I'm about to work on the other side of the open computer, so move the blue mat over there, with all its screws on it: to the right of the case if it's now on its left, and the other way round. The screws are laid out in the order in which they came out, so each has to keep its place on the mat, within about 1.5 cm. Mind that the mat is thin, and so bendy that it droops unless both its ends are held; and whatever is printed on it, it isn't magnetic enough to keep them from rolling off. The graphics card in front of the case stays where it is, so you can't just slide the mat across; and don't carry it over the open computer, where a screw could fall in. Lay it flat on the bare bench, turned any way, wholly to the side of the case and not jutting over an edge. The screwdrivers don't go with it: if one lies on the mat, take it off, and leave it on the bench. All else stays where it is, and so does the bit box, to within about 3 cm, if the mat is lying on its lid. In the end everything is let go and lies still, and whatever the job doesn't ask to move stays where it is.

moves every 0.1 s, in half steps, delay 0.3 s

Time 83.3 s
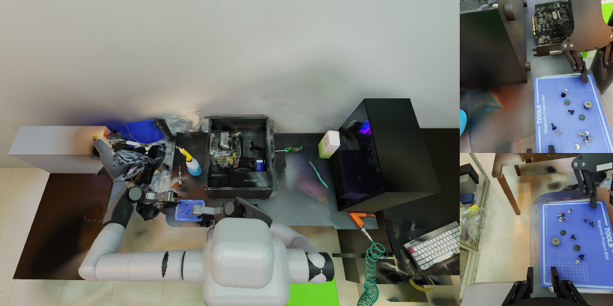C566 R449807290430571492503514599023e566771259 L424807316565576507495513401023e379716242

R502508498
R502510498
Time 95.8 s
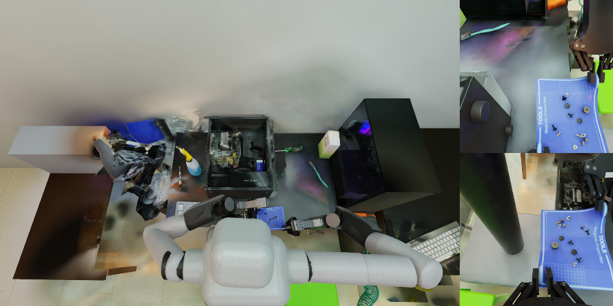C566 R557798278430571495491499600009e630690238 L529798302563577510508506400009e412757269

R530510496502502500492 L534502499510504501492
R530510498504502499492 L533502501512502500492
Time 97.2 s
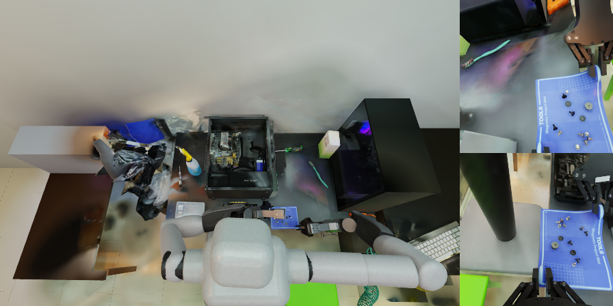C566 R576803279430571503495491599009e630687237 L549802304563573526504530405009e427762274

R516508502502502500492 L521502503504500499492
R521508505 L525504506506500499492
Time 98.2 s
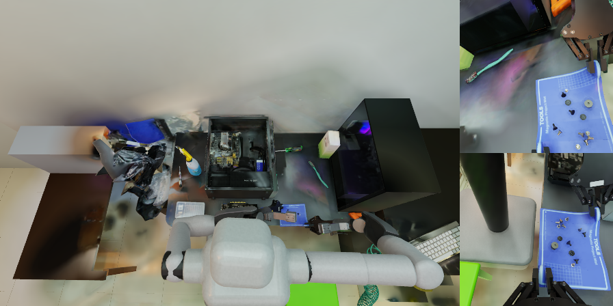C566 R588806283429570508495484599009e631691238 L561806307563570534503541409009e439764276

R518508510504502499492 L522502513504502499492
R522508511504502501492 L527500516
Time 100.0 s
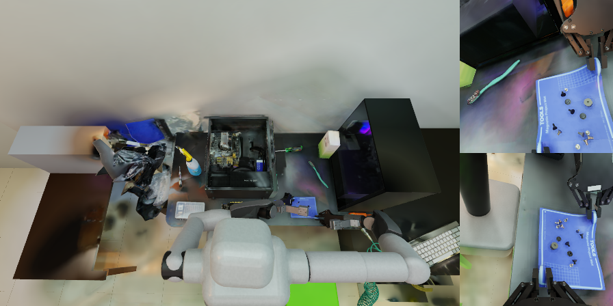C566 R605813293430568518499473596009e631703240 L579812319564567536499548412009e457762281

R506508501 L511502504
R505506503502500500492 L509502507
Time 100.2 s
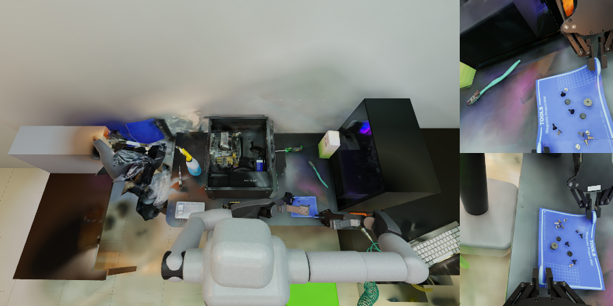C566 R606813294430569520499472596009e631704241 L580813320564567537499549413009e458761281

R505504503 L509500505
R502506500 L507500503
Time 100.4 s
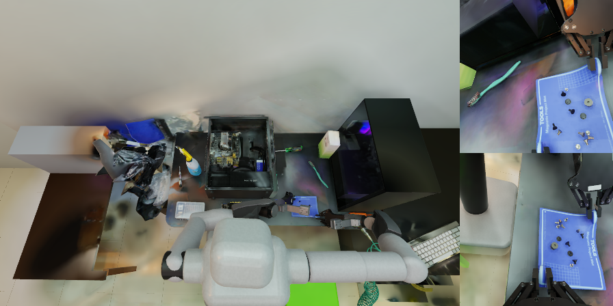C566 R606814294430569520499472596009e631705241 L580813320564567537499549413009e458761281

R500510500 L505502503
R500512500 L503504504e501494508
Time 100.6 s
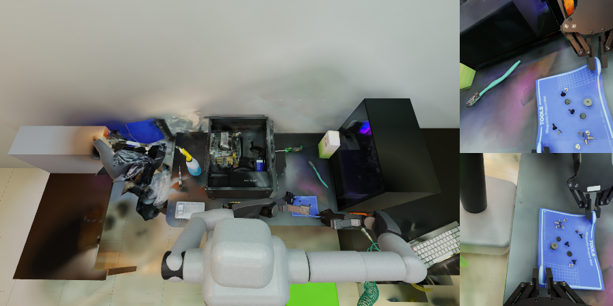C566 R607814295430569520499471596009e631705241 L581814320564567537499549413009e459761281

R500512500 L502504502e501494508
R500510498 L505504503
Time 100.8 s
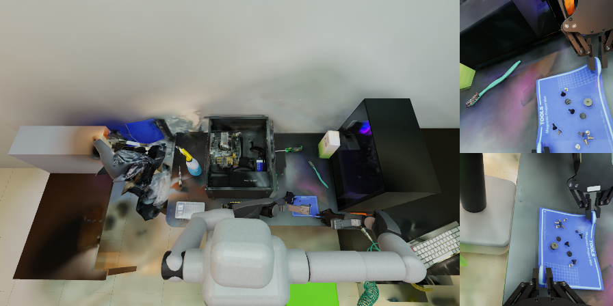C566 R607815295430569521500471596009e631706241 L581814321564567537499549413009e460761281

R500510498 L503506504
R500512498 L502504502
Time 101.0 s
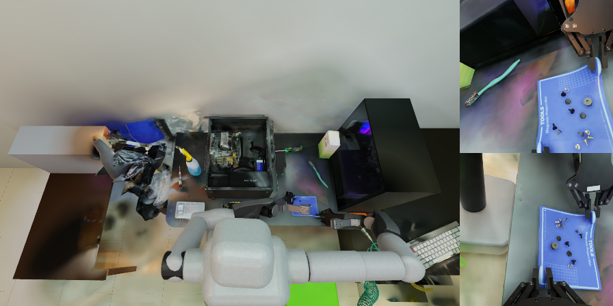C566 R607816295430569521500471596009e631707241 L581815321564567537499549413009e460761281

R500512498 L502504502
R499508496 L502502502
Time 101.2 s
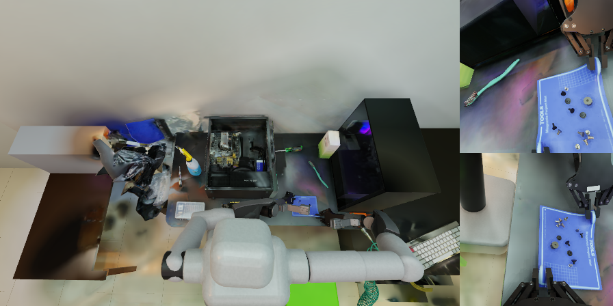C566 R607816295430568521500471596009e631708241 L581816321564567537499549413009e460761282

R499504496
R499504494 L504498499
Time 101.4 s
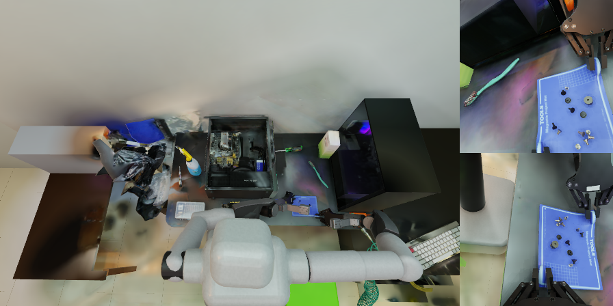C566 R607817296430568521500471596009e631709242 L581817321564567537499549413009e460761282

R499504494 L504498499
R499504496 L504496499
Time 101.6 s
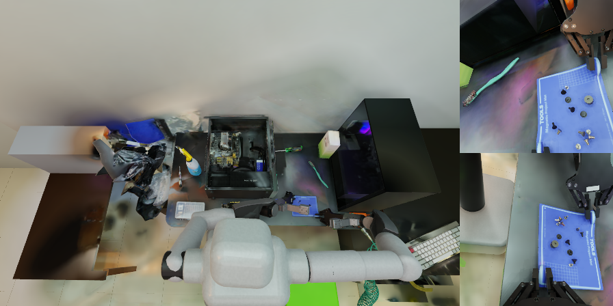C566 R607818296430568521500471596009e631709242 L581817322564567537499549413009e460761281

R499504496 L502496500
R499502496
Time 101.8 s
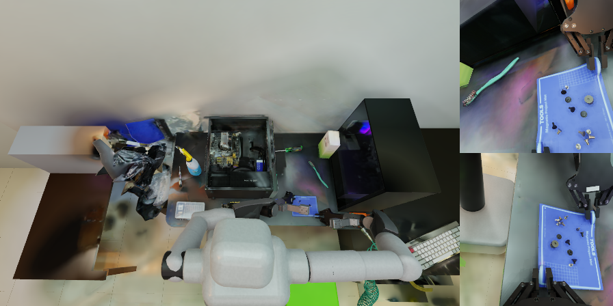C566 R607818296430568521500470596009e631709242 L581817322564567537499549413009e460761281

hold
hold
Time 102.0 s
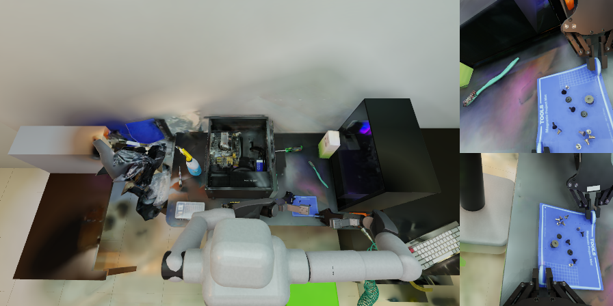C566 R607818296430569521500471596009e631709242 L581817322564567537499549413009e460761281

hold
hold
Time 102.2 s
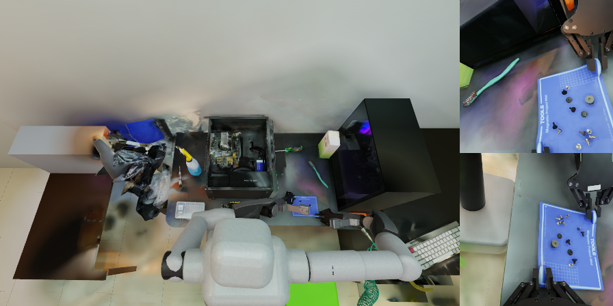C566 R607818296430569521500471596009e631710242 L582817321564567537499549413009e460761281

hold
hold
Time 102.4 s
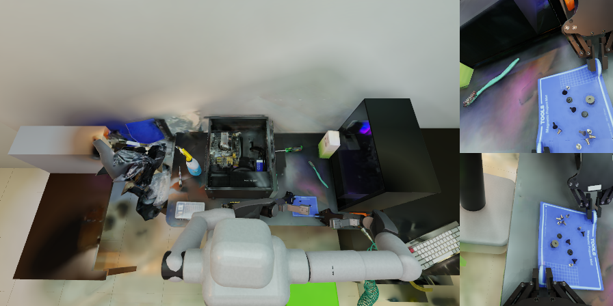C566 R607818296430569521500471596009e631710242 L582817321564567537499549413009e460761281

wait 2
R500500498500500502517 L500500500500502500517
R500500498500500502517 L500500500500502500517
R500502502500502500514 L498502500500500500514
